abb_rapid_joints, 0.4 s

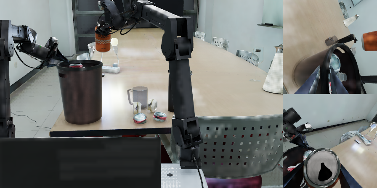R joints 30 103 117 -34 -20 -18, 429 12 386, 58 74 -34, 81 -57 14, 59. L joints 3 105 97 -48 56 0, 438 190 244, 37 -80 -46, -41 -59 70, 19. Camera -854 -151 488, 96 0 -29, 0 -100 -1
T_ROB_R: MoveAbsJ [30.2,103.3,117.0,-33.5,-20.1,-17.6], vmax, fine, tool0;
T_ROB_R: g_MoveTo 58.8;
T_ROB_L: MoveAbsJ [3.4,105.1,97.2,-48.0,55.9,-0.4], vmax, fine, tool0;
T_ROB_L: g_MoveTo 18.5;

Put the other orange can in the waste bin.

T_ROB_R: MoveAbsJ [35.3,115.2,135.4,-50.2,-26.9,-25.9], vmax, fine, tool0;
T_ROB_R: g_MoveTo 52.1;
T_ROB_L: g_MoveTo 14.5;
